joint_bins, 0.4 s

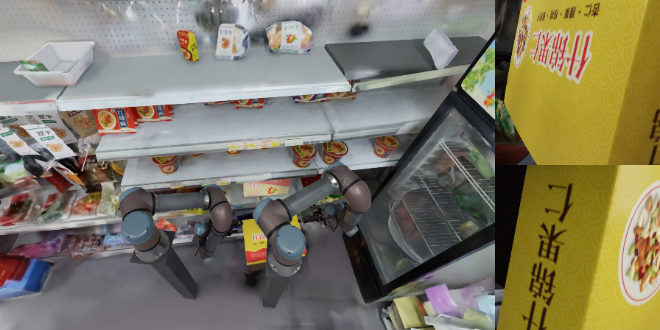R joints 37 0 78 -121 -67 -86, 430 -477 -702, -7 78 -62, -35 57 75, 87. L joints 33 31 82 -264 -100 -91, 343 -53 -696, 34 -81 -47, -30 39 -87, 87. Camera -369 -174 851, 64 6 -77, 10 -100 0

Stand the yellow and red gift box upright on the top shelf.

131 137 125 121 130 130 253 127 134 110 139 129 127 254
